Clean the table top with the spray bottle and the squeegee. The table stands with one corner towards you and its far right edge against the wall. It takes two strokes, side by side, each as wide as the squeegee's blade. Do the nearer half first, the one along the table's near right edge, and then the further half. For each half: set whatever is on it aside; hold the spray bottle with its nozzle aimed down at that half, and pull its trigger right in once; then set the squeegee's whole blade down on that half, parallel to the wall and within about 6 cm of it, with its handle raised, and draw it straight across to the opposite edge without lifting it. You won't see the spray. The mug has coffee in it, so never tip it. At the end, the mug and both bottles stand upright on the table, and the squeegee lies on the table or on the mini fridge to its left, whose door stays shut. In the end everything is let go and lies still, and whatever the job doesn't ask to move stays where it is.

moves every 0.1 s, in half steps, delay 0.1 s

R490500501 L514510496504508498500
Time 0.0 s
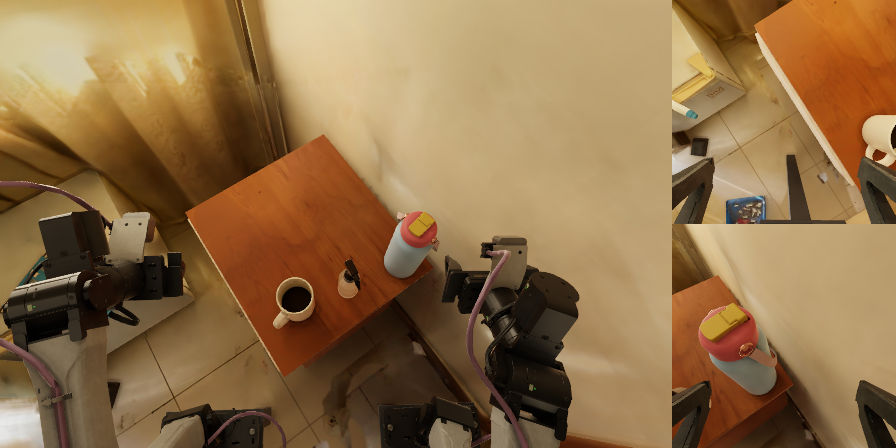C567 R563661303496554584600504502090 L425664299498590543600500503090

R479498504499502497500 L528520491506516494500
R456498509499506497500 L554540483515530490500
R441496514500510496500 L577546480524544486500
R438496519502520497500 L595552479531554486500
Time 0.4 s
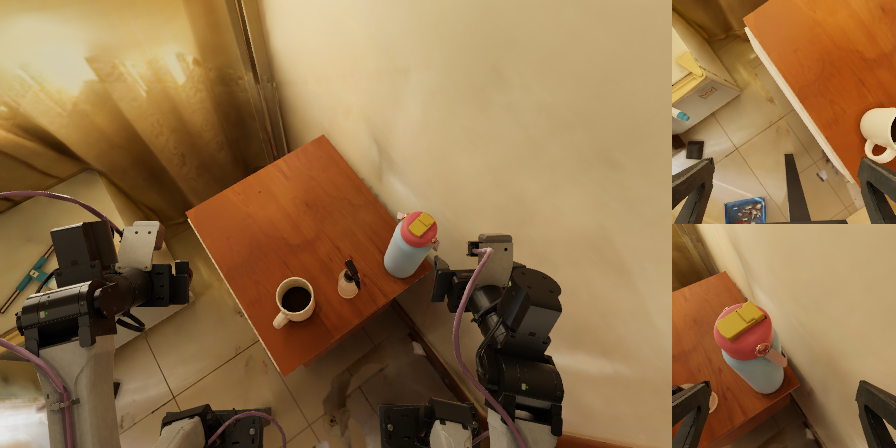C567 R556661304493556583600502507090 L429670297504590544600498497090

R446496524504530498500 L600550487538560487500
R467502534505536499500 L602552492541564485500
R484510544506538501500 L599550493545568482500
R505512547509534501500 L600548496548570481500
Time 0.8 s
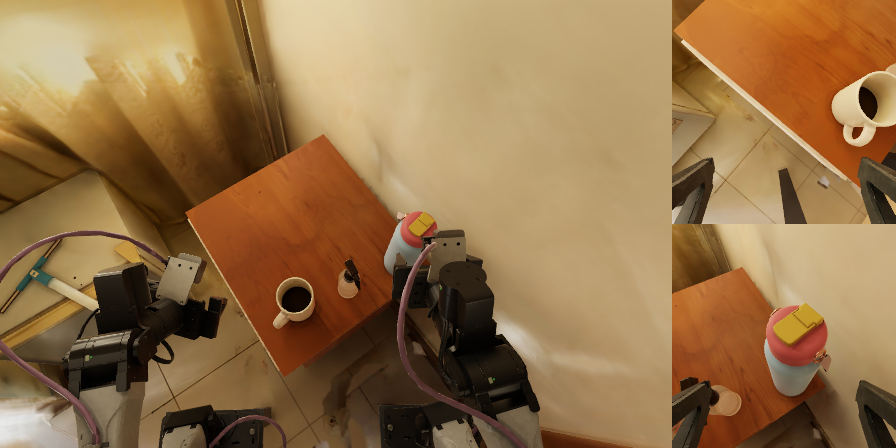C567 R542663307495557582600500506090 L442683291523583551595493470090

R513514545509526501500 L604546496549574480500
R515506530509518501500 L609548499549574480500
R510496519508512502500 L610548502549572480500
R507494511508508502500 L594536509542558483500
